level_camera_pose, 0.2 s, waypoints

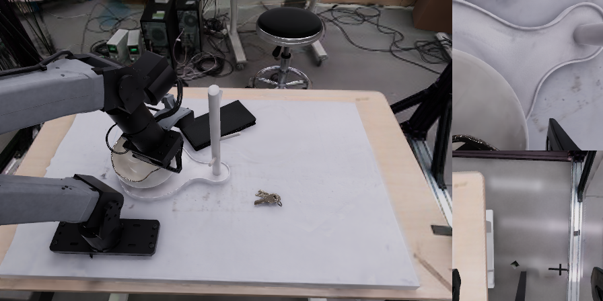R 624 245 479, 2 88 47, 100 1 -5, 98. L -114 487 361, 26 96 7, 85 -19 -49, 36. Camera 563, 1 77 63, 100 -1 0
R656561370502588547600501495098 L472622340526596507585481451036

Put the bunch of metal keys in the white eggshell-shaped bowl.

L469614337527596509585481451037
